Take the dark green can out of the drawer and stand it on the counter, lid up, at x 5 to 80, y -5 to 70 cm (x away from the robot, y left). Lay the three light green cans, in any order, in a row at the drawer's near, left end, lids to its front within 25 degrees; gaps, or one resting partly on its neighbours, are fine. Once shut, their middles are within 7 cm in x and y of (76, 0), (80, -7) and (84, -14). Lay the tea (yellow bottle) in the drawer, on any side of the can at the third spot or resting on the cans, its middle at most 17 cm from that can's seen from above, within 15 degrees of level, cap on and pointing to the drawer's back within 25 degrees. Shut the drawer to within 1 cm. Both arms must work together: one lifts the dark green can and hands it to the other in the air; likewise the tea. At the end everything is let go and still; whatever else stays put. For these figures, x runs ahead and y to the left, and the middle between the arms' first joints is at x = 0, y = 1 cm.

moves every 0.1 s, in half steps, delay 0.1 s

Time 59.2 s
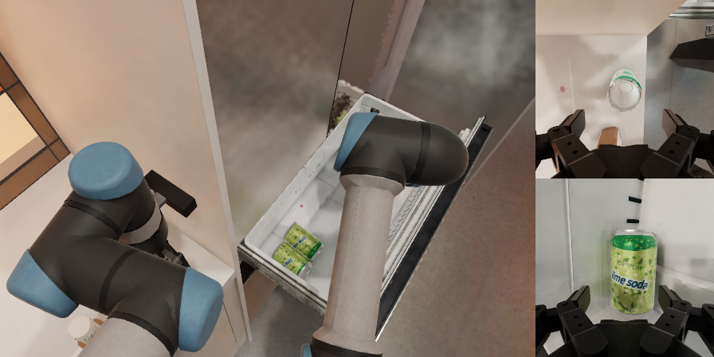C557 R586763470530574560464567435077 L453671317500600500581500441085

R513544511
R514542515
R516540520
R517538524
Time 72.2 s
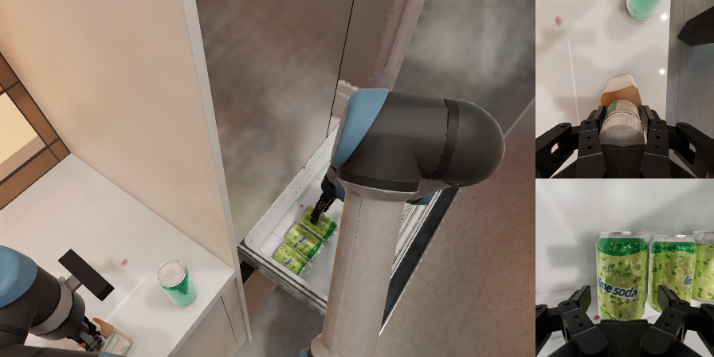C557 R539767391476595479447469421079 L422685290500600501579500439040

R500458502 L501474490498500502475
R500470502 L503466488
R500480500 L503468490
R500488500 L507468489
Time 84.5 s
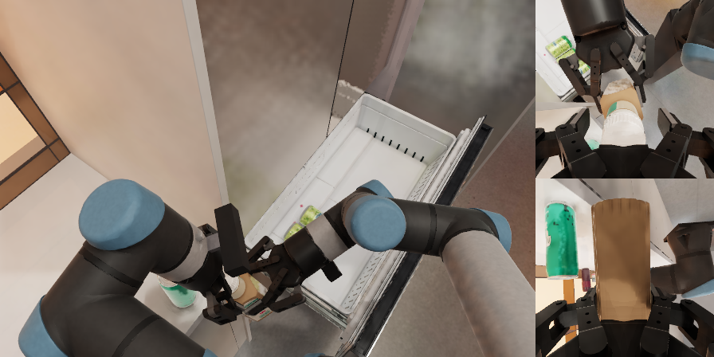C557 R489677302420539455545490411048 L487660303534594504521497402075

R522470516 L484458498
R524466518 L482458498
R524464518 L482458498
R524464518 L482456498500500500510
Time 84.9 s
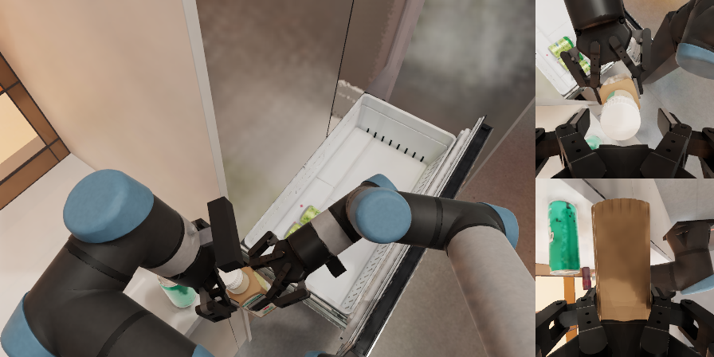C557 R491674304420539455545490411048 L486655303534594504521497402075

R524464518 L484456498500500500510
R524464518 L484456498500500500510
R526464517 L484458498500500500510
R520472514 L486468497500500500506
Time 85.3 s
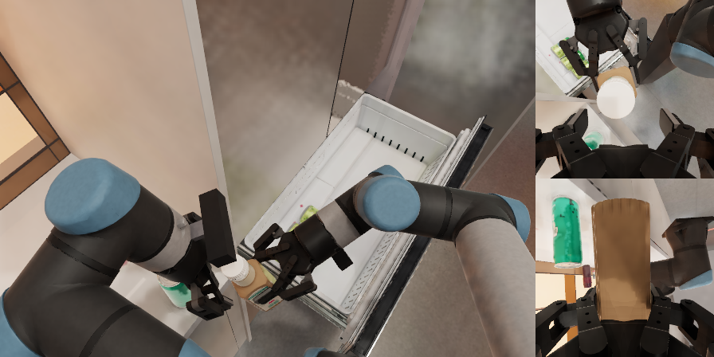C557 R493670306420539455545490411048 L484650302534594504521497402082

R515480510 L490478499
R509488507 L494488499
R507492505 L496494500
R504494504 L498498500
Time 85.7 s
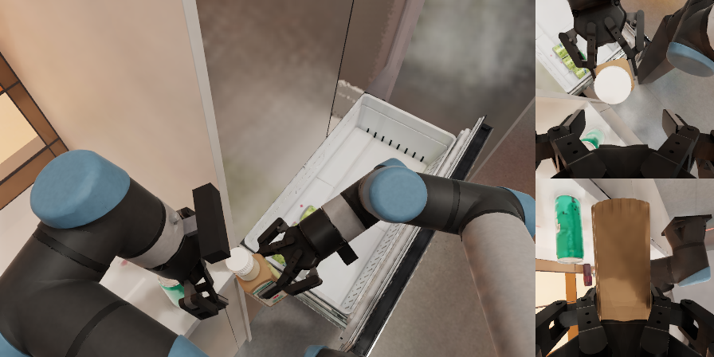C557 R495668307420539455545490411048 L483647302534594505521497402084

R504496502
hold
hold
hold
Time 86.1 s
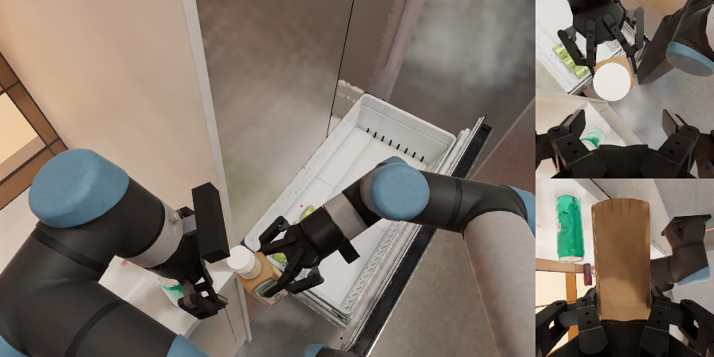C557 R496667307420539455545490411048 L482646302534594504521497402084

hold
R500504502
R507512509499498494490
R516524522497498488490
R528540539496498482490
R540558556493498475490
R554576575492498465490
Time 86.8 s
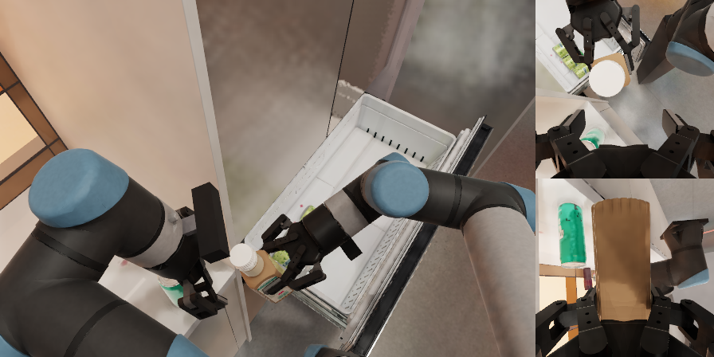C557 R497669309422542454545487412048 L482646302534594504521497402084

R566594592491500457490
R580612608491502449490
R591630623492506443490
R601646638491510437490
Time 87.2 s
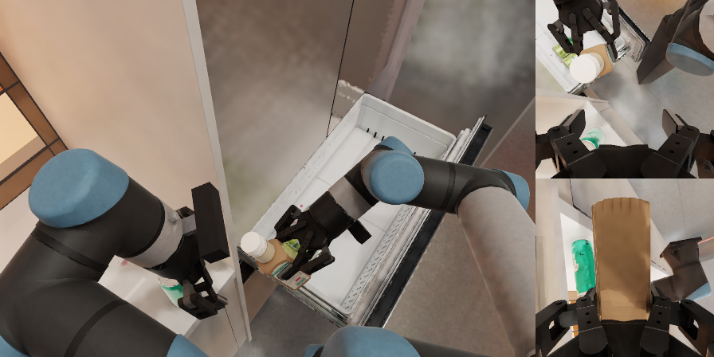C557 R505679319430553452542477412048 L482646302534594504521497402084

R610660651495514430490
R620672662496520426490
R594636627498516442490
R599642634500522440490
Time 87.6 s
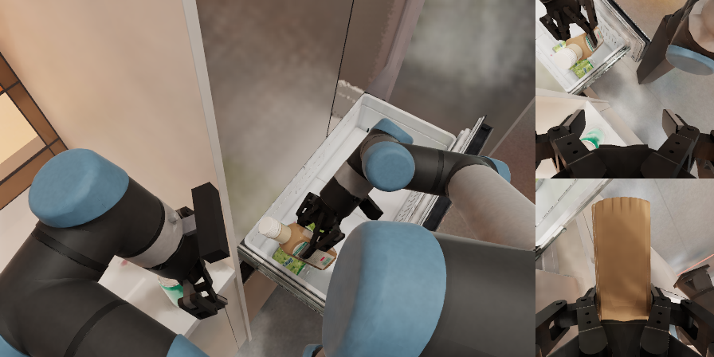C557 R518697337444569454529464411048 L482646302534594504521497402084

R603650640503526437490
R615668655507532431490
R591636623506528445490
R598642628510532443490
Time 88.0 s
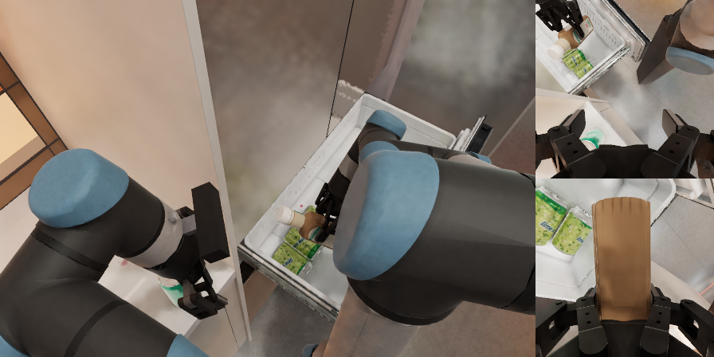C557 R531715353460582459510460409048 L482646302534594505521497402084

R600646632512536442490
R609658639516542438490
R616666645519548436490
R615664641521550435490
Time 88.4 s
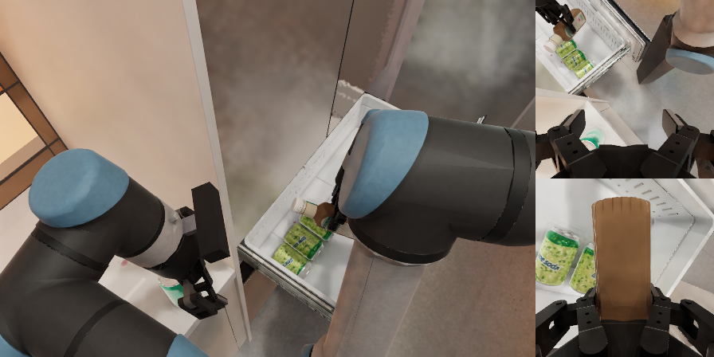C557 R543732369476592468488464407048 L482646302534594505521497402084

R610656629524552439490
R601642616526550445490
R589628601525548451490
R577610584526542459490
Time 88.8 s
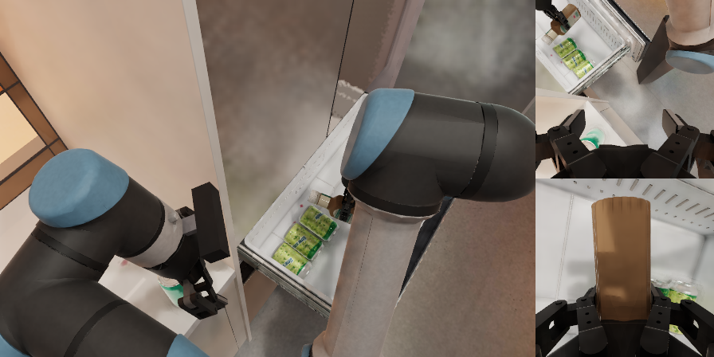C557 R557751385495598480461479410048 L482646302534594505521497402084

R564592570523536465490
R550574553519530472490
R534554537514522480490
R520534522509514487490
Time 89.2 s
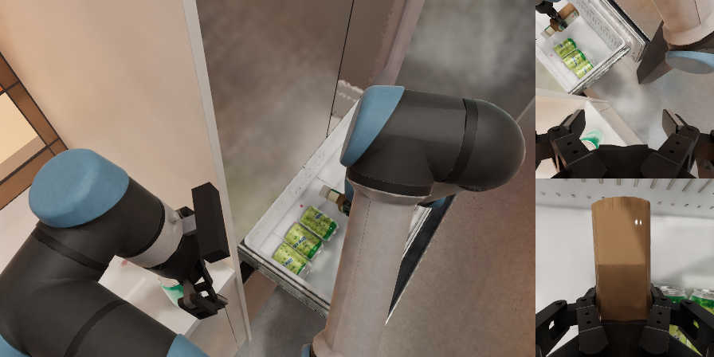C557 R565762394507599489445495417048 L482646302534594505521497402084

R511522511505508493490
R505512506
R500508502
R498506502
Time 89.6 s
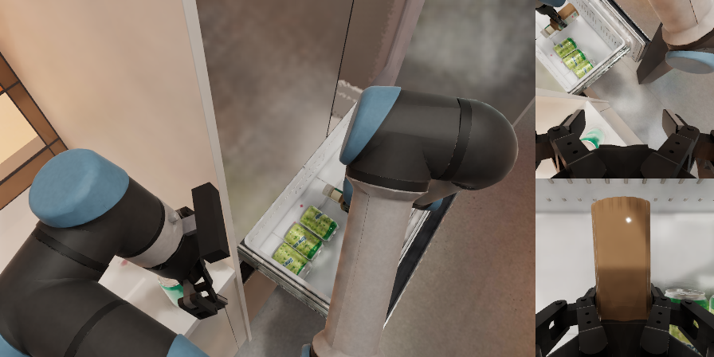C557 R567765396511599491441499419048 L482647302534594504521497402084

R498504500
hold
hold
hold
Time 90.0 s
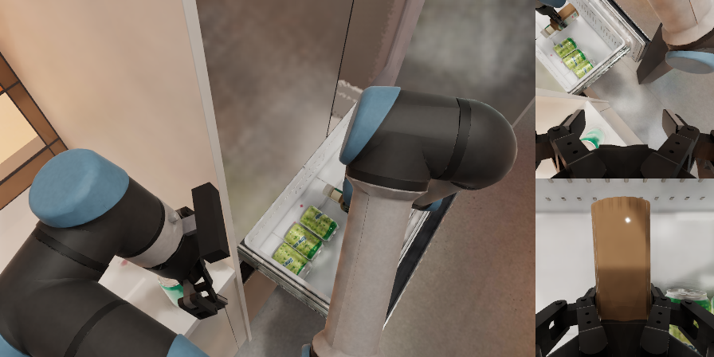C557 R568766396511599492441500419048 L482647302534594504521497402084

R498512500
R500522500
R500534500
R500540500
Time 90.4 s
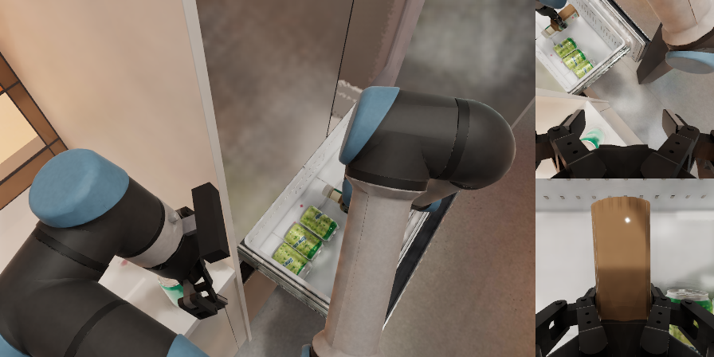C557 R567767396511599492441500419048 L482647302534594504521497402084

R500544500
R500546500
R500546500
R500546500
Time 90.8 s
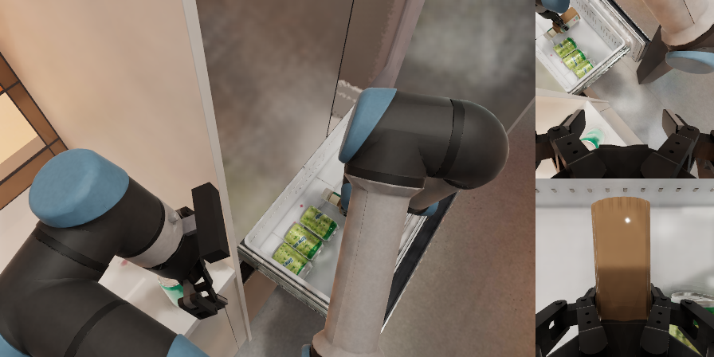C557 R567772396511599492441500419048 L482647302534594504521497402084

R500538500
R500532500
R500524500
R500520502
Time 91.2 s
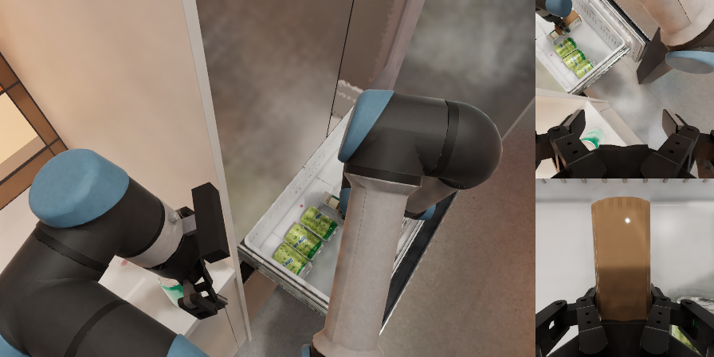C557 R567777396511599492441500419048 L482647302534594504521497402084

R500514502
R500510502
R502506502500500500522
R502504500500500500522
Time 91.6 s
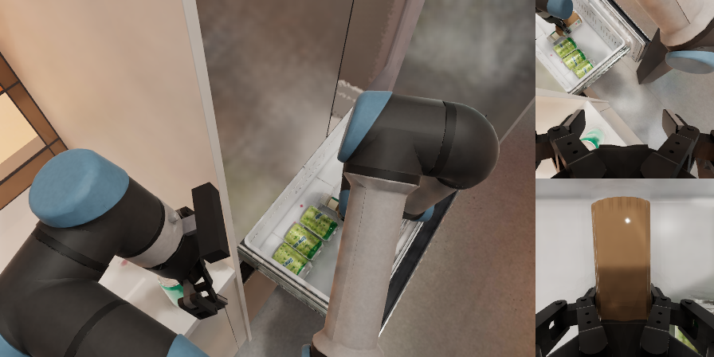C557 R567779396511599492441500419048 L482647302534594504521497402084

R502502500500500500522
R502502500500500500522
R502490500500500500519
R500480500500500500505
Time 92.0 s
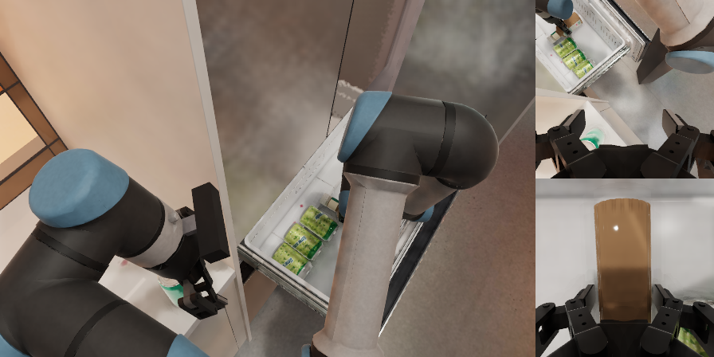C557 R567779396511599492441500419068 L482647302534594504521497402084

R500470500
R500460500
R500456498
R500454498
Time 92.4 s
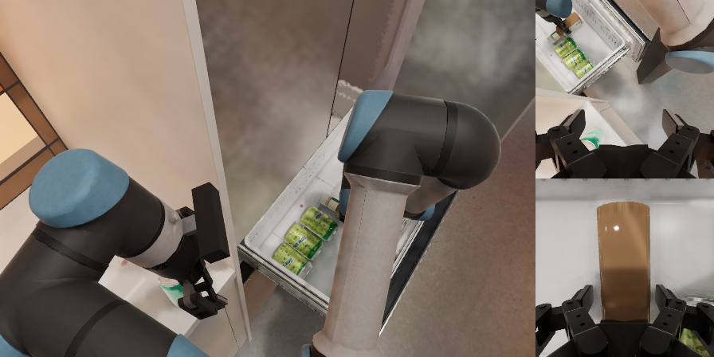C557 R567777397511599492441500419070 L482647302534594504521497402084

R500452498
R500452498
R500452498
R500452498
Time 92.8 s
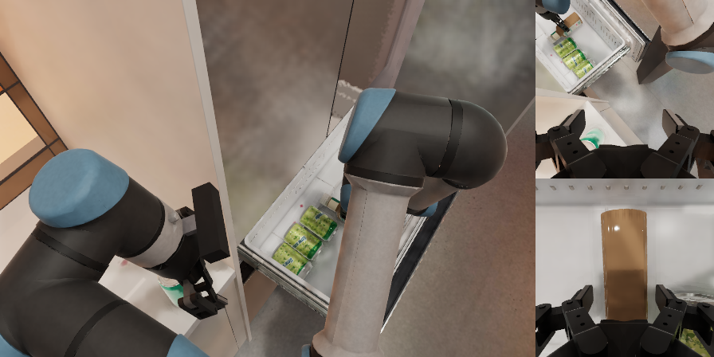C557 R567772397511599492441500419070 L482647302534594504521497402084

R500452498
R500452498
R500462498
R500474496
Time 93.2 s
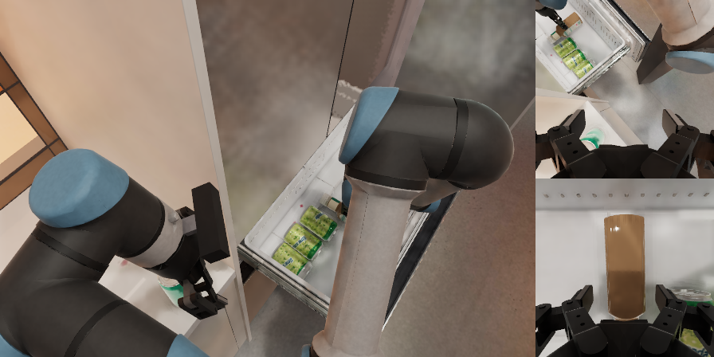C557 R567767397511599492441500419070 L482647302534594504521497402084

R500482496
R500490496
R500492496
R500494498
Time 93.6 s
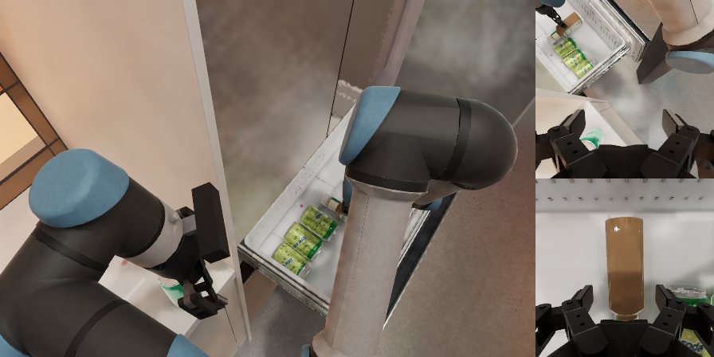C557 R567765397511599492441500419070 L482647302534594504521497402084

R500496498
hold
hold
hold
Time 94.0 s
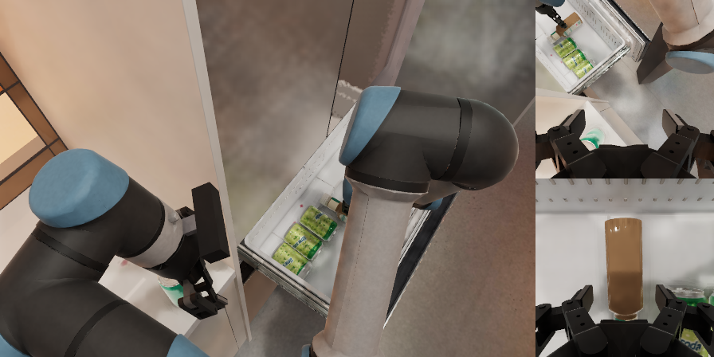C557 R567764396511599492441500419070 L482647302534594504521497402084

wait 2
R514486499500500504500
R547444491501500512500
R594388476505500524500
R640328453512500535500
R622348457511500531500
R642318433520502536500
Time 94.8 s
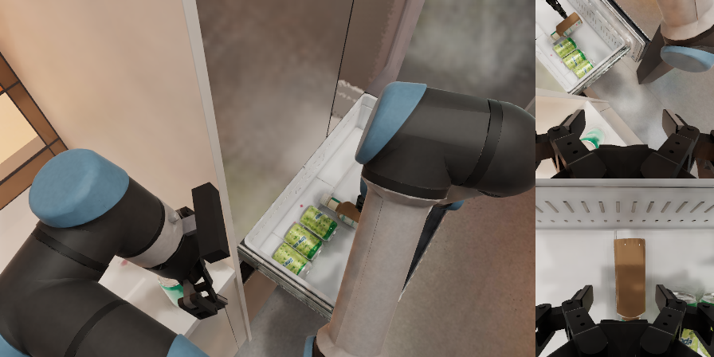C557 R577753394503600493441496419070 L482647302534594504521497402084

R644302412528502537500
R613340426523502530500
R609334412529500529500
R591350414531500523500
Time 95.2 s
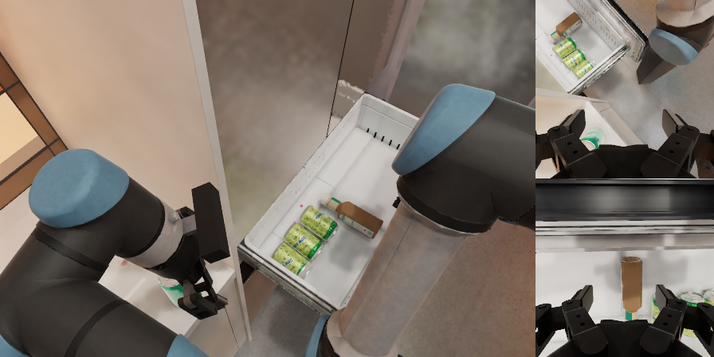C557 R593731386489599502441495419070 L482647302534594504521497402084

R572374424528500519500
R550410444521500512500
R528446465513500509500
R514472480506500503500
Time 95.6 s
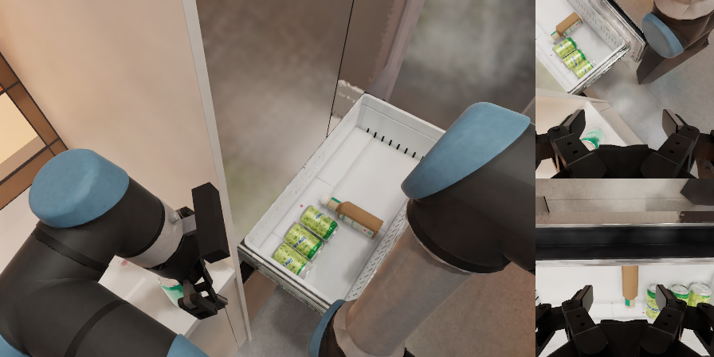C557 R603716377480597513441499419070 L482647302534594504521497402084

R505488491
R502494496
hold
hold
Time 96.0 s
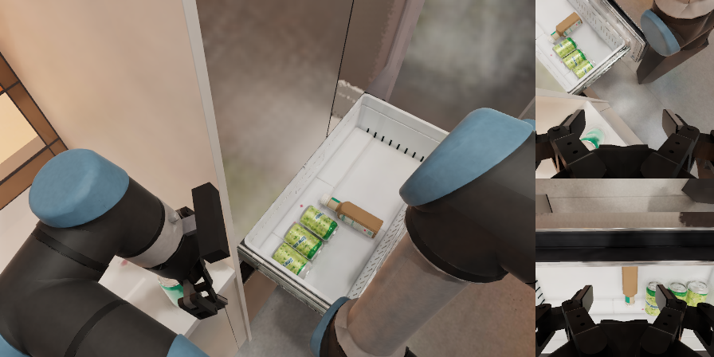C557 R604713375479597515441500419070 L482647302534594504521497402084

hold
R510512495501500506500
R534536480506498515500
R564568457511498529500
R594596436520498540500
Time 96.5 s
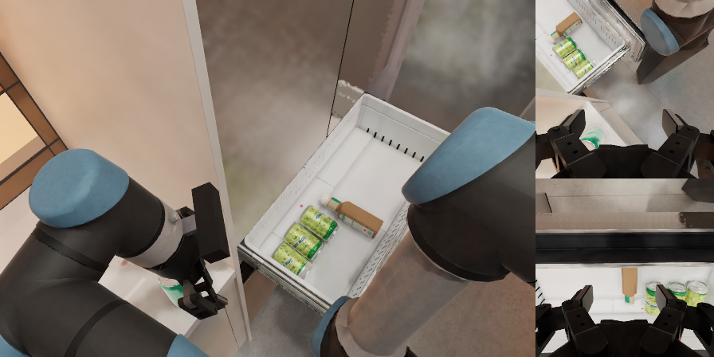C557 R605714374477596516441499419070 L482647302534594504521497402084

R610608420531500547500
R610606416537502546500
R589584428534504537500
R561558449527504525500
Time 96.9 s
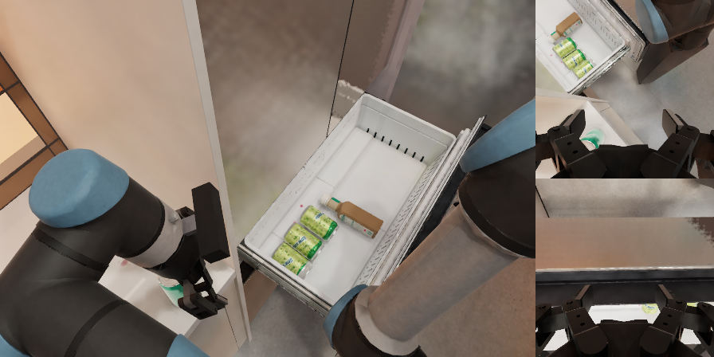C557 R617726366461588525442498418070 L482647302534594504521497402084

R535536468516504514500
R518520484509502507500
R507512491
R504508496
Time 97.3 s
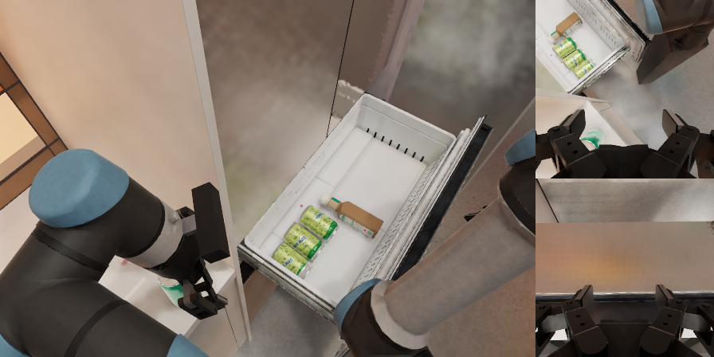C557 R623731361454583533441500419070 L482647302534594504521497402084

R500506498
R500504500
hold
hold
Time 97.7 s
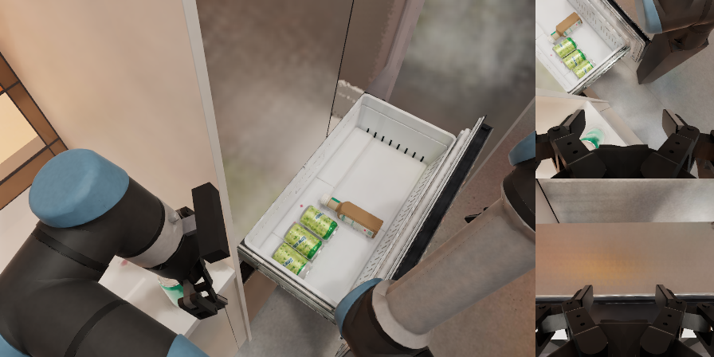C557 R623731361454582534441500419070 L482647302534594504521497402084

hold
hold
hold
R498510502500500500460
R494520505500500500460
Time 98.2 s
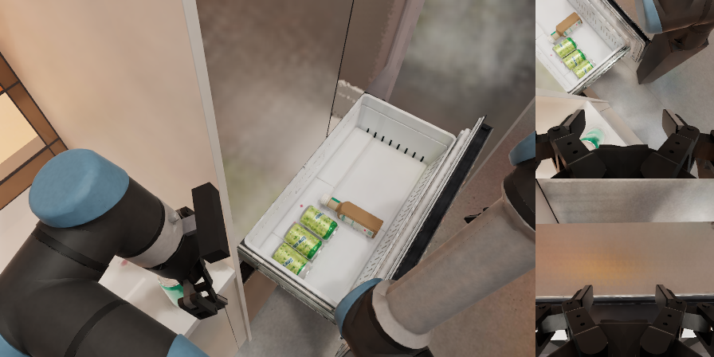C557 R623732361454582534441500419070 L482647302534594504521497402084

R493530507500500500460
R491536507
R489540507500500500460
R487542507500500500460
